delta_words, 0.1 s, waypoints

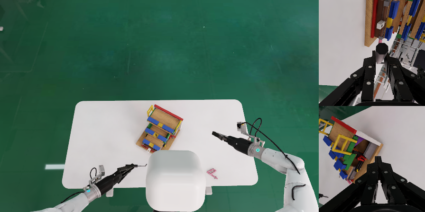R 322 1150 445, -56 60 57, 78 62 12, 0. L -140 1279 289, 67 42 61, 16 -89 43, 15. Camera 1393, 1 88 47, 100 -1 0

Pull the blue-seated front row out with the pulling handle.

R right 0 tipaway 0 L left 1 down 3 near 1 tipnear 4 ccw 3 tipright 2 close 15
